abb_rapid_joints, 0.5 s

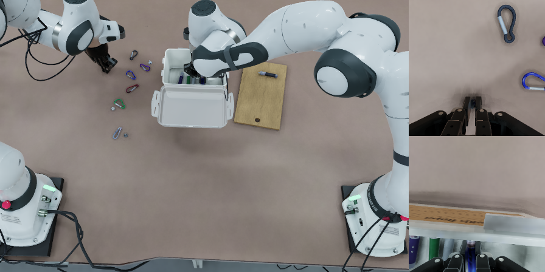R joints 41 48 10 -87 -9 135 48, 451 11 15, -1 0 -100, 10 -99 0, 13. L joints -15 24 -4 -134 5 157 7, 485 369 13, -1 0 -100, -49 -87 0, 11. Camera -271 -11 1123, 41 1 -91, 3 -100 1
T_ROB_R: MoveAbsJ [41.4,48.0,10.1,-87.2,-8.6,134.5,48.1], vmax, fine, tool0;
T_ROB_R: g_MoveTo 13.3;
T_ROB_L: MoveAbsJ [-14.6,23.8,-4.1,-133.9,5.2,156.9,6.8], vmax, fine, tool0;
T_ROB_L: g_MoveTo 10.9;

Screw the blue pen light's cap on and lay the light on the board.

T_ROB_R: MoveAbsJ [40.8,43.7,10.7,-87.5,-8.2,130.6,47.1], vmax, fine, tool0;
T_ROB_R: g_MoveTo 0.0;
T_ROB_L: MoveAbsJ [-14.2,23.3,-4.4,-134.5,4.7,157.5,7.0], vmax, fine, tool0;
T_ROB_L: g_MoveTo 0.1;
